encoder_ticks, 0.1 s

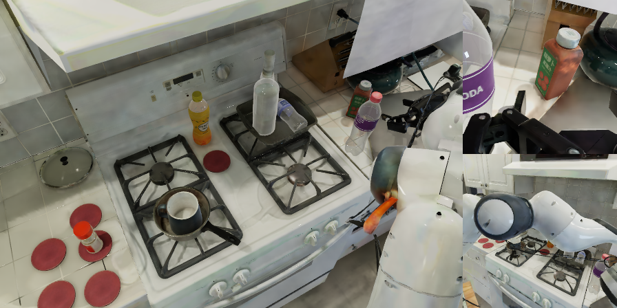R joints -21 41 -26 -91 99 119 50, 699 -399 149, 86 28 -44, 38 -91 18, 86. Camera -4 260 959, 60 -11 -79, -18 -98 0
1813,2516,1750,1009,3175,3397,2613,86

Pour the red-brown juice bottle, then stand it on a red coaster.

1788,2586,1775,1091,3204,3383,2677,86
